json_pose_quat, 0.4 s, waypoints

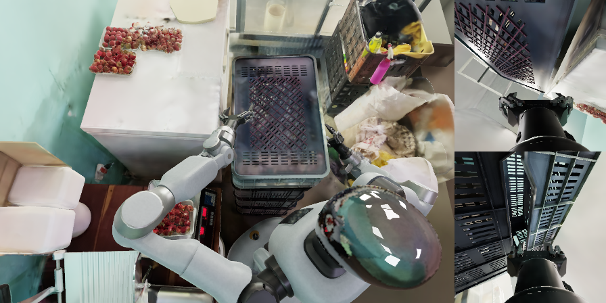R 326 -489 152, 90 22 39, -34 -24 91, 56. L 551 -164 354, 52 -76 -38, 62 65 -44, 102. Camera 108 225 1305, 31 -22 -93, -58 -81 0
{"right": {"position": [0.326, -0.489, 0.152], "rotation": [0.465, 0.373, 0.408, 0.692], "gripper": 0.056}, "left": {"position": [0.551, -0.164, 0.354], "rotation": [0.414, 0.194, 0.807, -0.373], "gripper": 0.102}}

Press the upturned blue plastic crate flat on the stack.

{"right": {"position": [0.319, -0.498, 0.152], "rotation": [0.478, 0.380, 0.401, 0.683], "gripper": 0.055}, "left": {"position": [0.559, -0.144, 0.335], "rotation": [0.411, 0.174, 0.821, -0.356]}}
